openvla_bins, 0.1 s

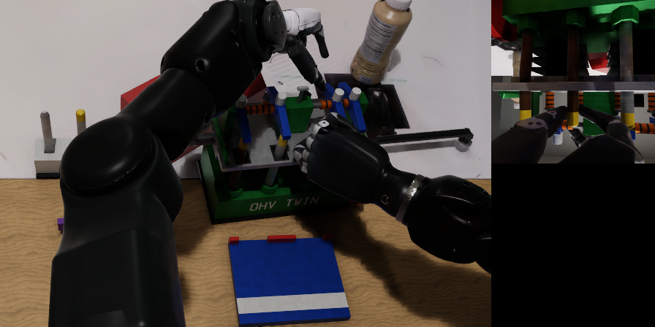R 98 -33 818, -12 -48 87, -99 -5 -16, 11, tips 0 98 169, -1 133 177, -14 100 120, -32 100 119, -50 103 119. L 104 -131 854, 51 58 63, 11 -77 62, 55, tips -2 88 168, -6 155 175, 7 102 116, 26 106 115, 44 111 111. Camera 759, 16 -60 -78

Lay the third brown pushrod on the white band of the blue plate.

129 126 125 128 128 128 0 128 128 128 128 128 128 128 128 128 128 128 128 128 128 128 128 128 128 128 128 128 159 128 128 128 128 128 128 128 128 128 128 128 128 128 128 128
